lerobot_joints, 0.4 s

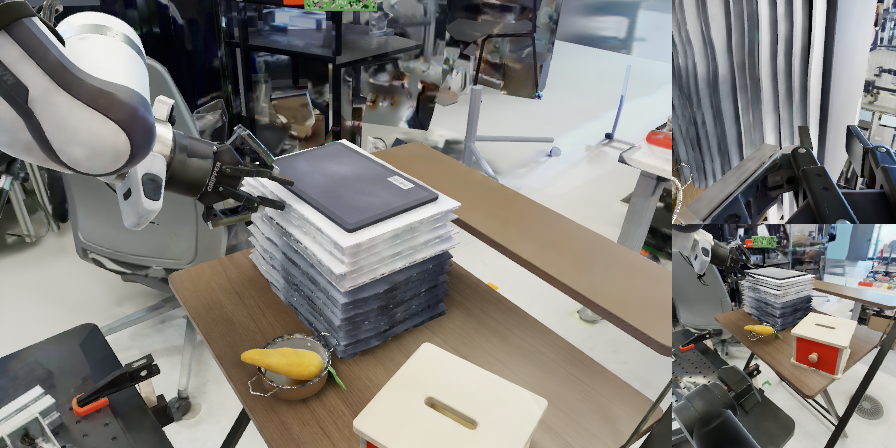R joints 72 14 -49 -138 -128 149 -115, 573 168 215, 87 -14 -48, 48 0 88, 32. Camera 240 -432 572, 50 70 -51, 81 -58 0
{"j1.pos": 71.8, "j2.pos": 14.4, "j3.pos": -48.7, "j4.pos": -137.9, "j5.pos": -128.3, "j6.pos": 149.4, "j7.pos": -115.1, "grip.pos": 36}

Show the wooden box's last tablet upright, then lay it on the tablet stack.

{"j1.pos": 76.1, "j2.pos": 4.0, "j3.pos": -49.7, "j4.pos": -145.0, "j5.pos": -123.2, "j6.pos": 143.3, "j7.pos": -123.8, "grip.pos": 50}
